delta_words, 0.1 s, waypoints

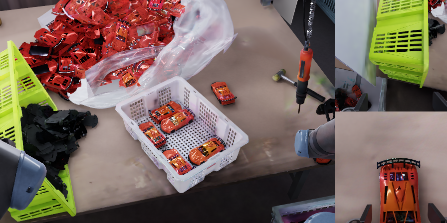R 520 1062 833, -9 94 33, 97 0 26, 77. L -384 670 475, -21 87 44, 90 0 43, 87. Camera 1095, 0 73 68, 100 0 0

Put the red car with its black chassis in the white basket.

R down 11 away 2 tipaway 0 open 1 L open 1
